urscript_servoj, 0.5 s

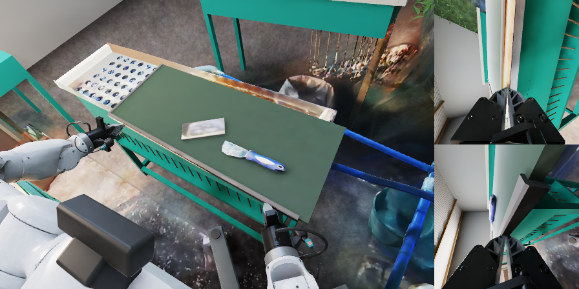R joints -113 -45 57 -126 112 -10 -6, 326 -28 55, 75 59 -30, -24 -18 -95, 0. L joints 78 1 -25 -67 1 -25 30, 412 613 60, 92 -4 -39, -39 1 -92, 0. Camera 66 -187 744, 45 44 -78, 47 -85 -21
servoj([-1.9779, -0.7777, 0.9889, -2.2034, 1.9529, -0.1721, -0.1128]) # right
rq_move(255) # right
servoj([1.3615, 0.0095, -0.4425, -1.1713, 0.0249, -0.4311, 0.5317]) # left
rq_move(255) # left

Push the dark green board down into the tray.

servoj([-1.8685, -0.8179, 1.0086, -2.1292, 1.9994, -0.1191, -0.1481]) # right
servoj([1.3311, -0.0264, -0.4721, -1.1434, 0.0397, -0.4270, 0.4865]) # left
